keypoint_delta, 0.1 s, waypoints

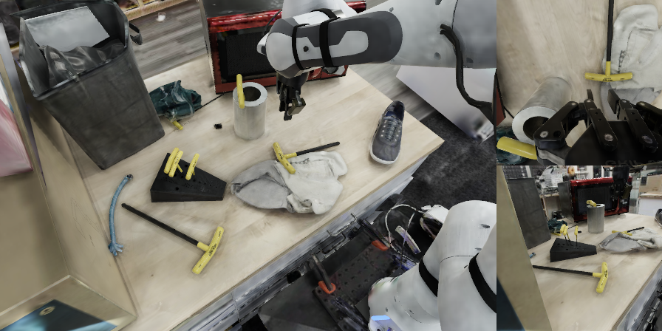R 103 601 577, -3 100 -3, 30 -2 -95, 31. Camera 760, 0 83 56, 100 0 0

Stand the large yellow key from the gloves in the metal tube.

R459563434612473537612475547
